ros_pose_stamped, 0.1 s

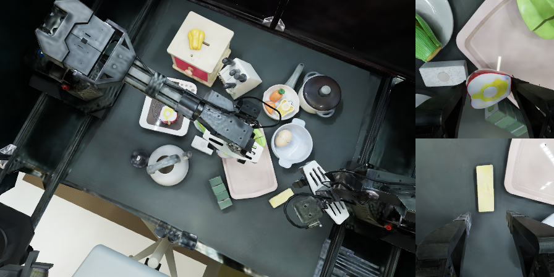R -68 -251 73, -28 21 -94, 62 79 0, 43. L -34 -18 62, 0 3 -100, -3 -100 -3, 49. Camera -120 8 721, 14 6 -99, 40 -92 0
right_pose: {position: {x: -0.0682, y: -0.2513, z: 0.0726}, orientation: {x: -0.321, y: -0.930, z: -0.056, w: 0.169}}
right_gripper: {position: 0.0426}
left_pose: {position: {x: -0.0337, y: -0.0175, z: 0.0620}, orientation: {x: -1.000, y: 0.017, z: 0.002, w: 0.015}}
left_gripper: {position: 0.0490}

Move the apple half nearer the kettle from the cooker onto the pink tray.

right_gripper: {position: 0.0423}
left_pose: {position: {x: -0.0216, y: -0.0420, z: 0.0533}, orientation: {x: -0.998, y: 0.069, z: 0.001, w: 0.003}}
left_gripper: {position: 0.0443}
